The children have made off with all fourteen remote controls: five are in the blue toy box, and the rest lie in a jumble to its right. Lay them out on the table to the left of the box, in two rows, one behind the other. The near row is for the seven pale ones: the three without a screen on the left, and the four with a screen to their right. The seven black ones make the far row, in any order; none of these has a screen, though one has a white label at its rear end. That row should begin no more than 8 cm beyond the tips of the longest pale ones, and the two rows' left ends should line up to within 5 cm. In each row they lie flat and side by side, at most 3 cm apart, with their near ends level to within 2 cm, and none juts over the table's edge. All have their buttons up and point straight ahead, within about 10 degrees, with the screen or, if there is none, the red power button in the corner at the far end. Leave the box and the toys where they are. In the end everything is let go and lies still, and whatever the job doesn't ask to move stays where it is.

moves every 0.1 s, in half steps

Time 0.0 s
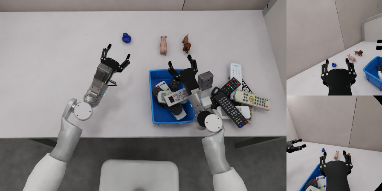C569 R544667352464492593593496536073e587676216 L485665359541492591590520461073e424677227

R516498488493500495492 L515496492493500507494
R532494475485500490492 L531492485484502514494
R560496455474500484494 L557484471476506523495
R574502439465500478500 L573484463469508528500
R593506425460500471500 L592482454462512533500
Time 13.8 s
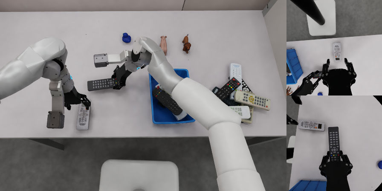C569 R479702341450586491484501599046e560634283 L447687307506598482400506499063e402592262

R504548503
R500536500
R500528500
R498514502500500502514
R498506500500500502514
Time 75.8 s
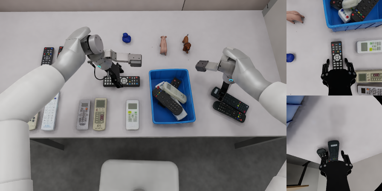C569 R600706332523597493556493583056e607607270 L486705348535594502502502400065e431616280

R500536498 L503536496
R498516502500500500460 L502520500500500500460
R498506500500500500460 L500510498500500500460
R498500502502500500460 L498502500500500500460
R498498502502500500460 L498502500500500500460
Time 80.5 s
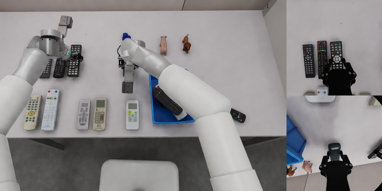C569 R495706364492596525400492499046e546617286 L430705372498594535600501503048e414625272

R503532496 L501530496
R502516498500500500514e499524496 L496518497498500500514
R500510498498500500509e505520497 L498510498498500500509
R496504497498502502507 L498502498500500500507
R498504498 L498502498
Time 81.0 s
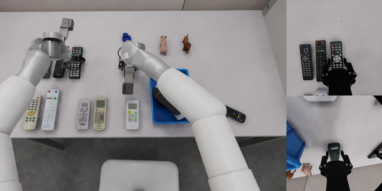C569 R495710364493597525400493499054e545620285 L430708372498594535600501503056e415625272

R499478496 L498476498e490478500
R500454498 L498450498e484466498
R499416504500500502508 L493412503501502504516
R497396504500500502508 L498398500500502502516
R543404484499524508505e604450510 L502410502502500498511
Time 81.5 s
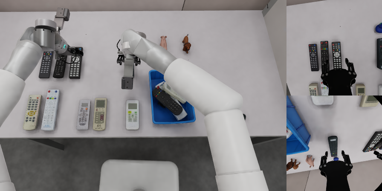C569 R497694363493597524400492503061e554611286 L430692372498594534600502503071e412618272

R585426463494548515500e656462500 L500432502
R608452444488556522500 L498468500
R608466442491554521500 L500488500
R619478440489556519500
R618482442487558518500 Le504484503
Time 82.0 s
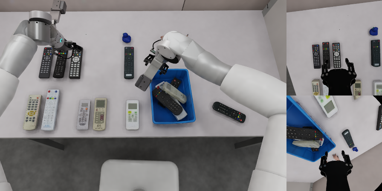C569 R525685350488597520418479553061e591606280 L430686372499594535600500503071e410615271

R618486442487558518500 Le504480503
R620488442487558516500 L496498499
R620492442487558516500 L502500500
R620494444487558516500
R622498442485558516500
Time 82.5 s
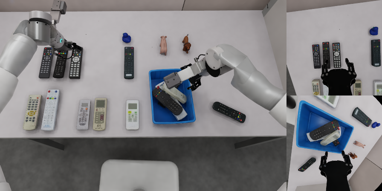C569 R556683335483597516461479590061e616606261 L430686372498594535600501503071e410613271

R622500444486558514500
R622504444486558514500 Le506484503
R620506442486560514500 Le506482503
R622510444484560512500 L496498501
R620512444484558512500
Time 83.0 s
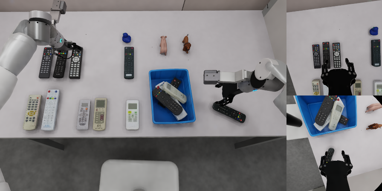C569 R586684320479597512515491598061e628607239 L430686372498594535600501503071e411611272

R609516450484554512500
R600520457487548508500
R571522471489534504500
R552524478491526505500
R524516490496512501500
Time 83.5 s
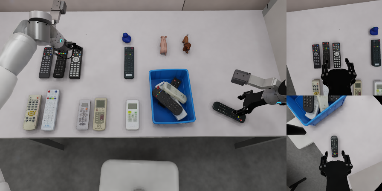C569 R604688312476596510546502589061e631607228 L430686372498594535600501503071e411611272

R513508494
hold
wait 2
R502522498
R500540500
R498564498500498502500
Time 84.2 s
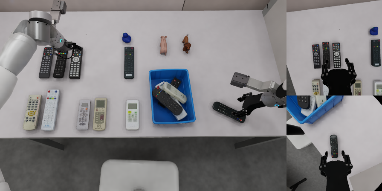C569 R605694313476596511546501589061e631608229 L430686372498594535600501503071e411611272

R498576498
R501576494
R499568496
R499550496
R501536496
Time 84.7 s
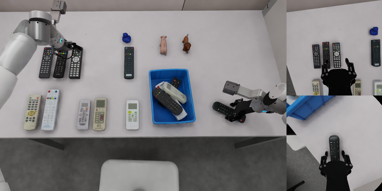C569 R604709312475596511546502589061e630611234 L430686372498594535600501503071e411611272

R500518500498500500460
R500508500498500500460
R500500500500500500460
R500500498500500500460
R500500498500500500460
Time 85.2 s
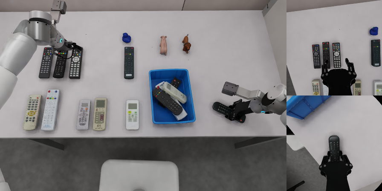C569 R604711312475596510546502589042e630611235 L430686372498594535600501503071e411611272

R500502500500500500460
R500478500
R500454500
R499414506
R498390510
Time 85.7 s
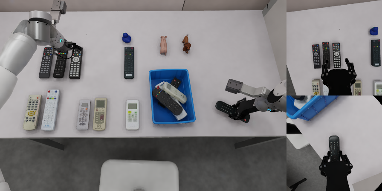C569 R605700311476597508546504589042e630609233 L430686372498594535600501503071e411611272

R462396520504494501490
R427414527504490501490
R386446533504484501490
R367468536504482499490
R355480534502482500490e471522582
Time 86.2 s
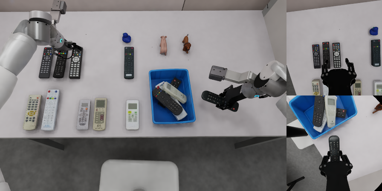C569 R582686317476597508537502593042e627608240 L430686372498594535600501503071e411611272

R357480536502482500490e462528587
R355488532500482502490
R357490532500482502490
R359490535502482502490
R359490535502482500490
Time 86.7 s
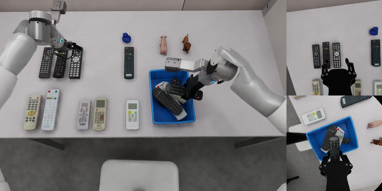C569 R547684325475597504523502597042e613613263 L430686372498594535600501503071e411611272

R359492535502482500490
R359492536502484500490
R361496537502484502490
R359500536502484502490
R361510533502484500490
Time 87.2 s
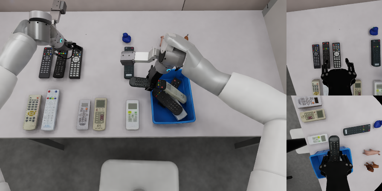C569 R511684334474596501508501600042e588615281 L430686372498594535600501503071e411611272

R363518533502484500490
R395542524500486500490
R426564519500490500490
R469568507
R490558500
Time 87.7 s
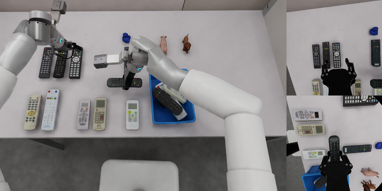C569 R491696338473596499499501600042e567620286 L430686372498594535600501503071e411611272

R502532502
R500512498
hold
hold
R500516502
R497532504
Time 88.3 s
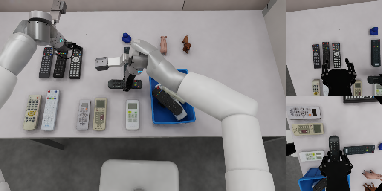C569 R491701339473596499499500600042e566623286 L430686372498594535600501503071e411611272

R498544500
R500548500
R500540500
R500528498
R500512500500500502514
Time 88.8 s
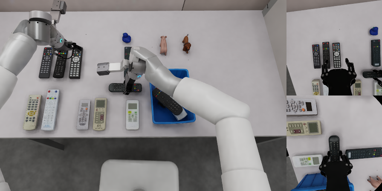C569 R491709339473596499499501600042e563627285 L430686372498594535600501503071e411611272

R500506500500500502514
R500500502500500500512 Le506488503
Le506488503
R498476500 L509494491497512506489
R500454500 L529490482493524505489
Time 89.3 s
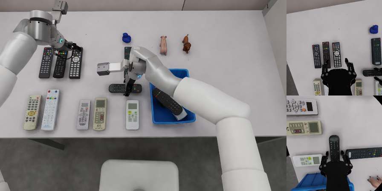C569 R491709338473596499499501600055e563627285 L430686372497594534600503500068e411609272

R526430502496508514514 L560486469491540505493
R552418502490516527514 L573486461489550504500
R592418508487522532509 L589490451487560504500
R603422504484522536500 L593492448487566504500e527450508
R617432504482522536500 L596494442489568504500e533442509
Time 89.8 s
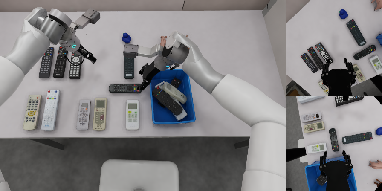C569 R509689339450586494512514598069e589623279 L453683360510597523585504448062e415601273

R621442501480522535500 L588494445493568505500
R625450501478520535500e586506445 L588500443491568503500
R627458502479520533500 L588504443492566501500
R615472504479518529500 L588510443494568497500
R605484504482516525500 L586514445497568495500
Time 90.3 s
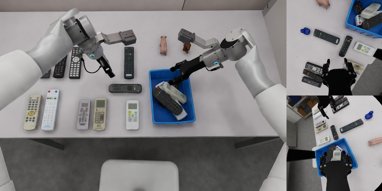C569 R539677338426566489519537591069e607624268 L477683347521597510539501408062e424594276

R575500502485512520500 L575522447497560495500
R555512500490508513500 L566526454499554496500
R523510497495504507500 L542530464498540498500e513524510
R514506500 L524530473496528497500e505528509
L513518484497512495500
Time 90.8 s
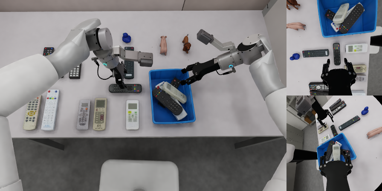C569 R548679338420559489520544587069e610623266 L491688339527596502502501400062e429597278

Re499488504 L499508494
Re499488504 L495502495
L493504495
L493504495
L493504495
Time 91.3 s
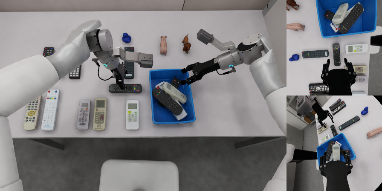C569 R548679338420559489520544588069e610622266 L491689339527596502501501400062e429598278

L495502495
L496500497
hold
hold
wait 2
R492520499 L498518500
